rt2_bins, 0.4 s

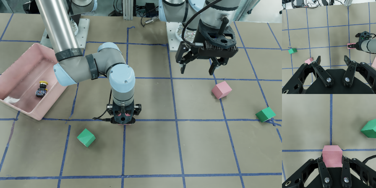R 549 -5 44, 0 0 -100, 1 -100 0, 57. L 523 227 337, 20 1 -98, -5 -100 -2, 87. Camera 865 17 797, -49 6 -87, 2 100 6

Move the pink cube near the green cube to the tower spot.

0 128 128 127 128 128 128 37 128 128 128 128 128 128 0
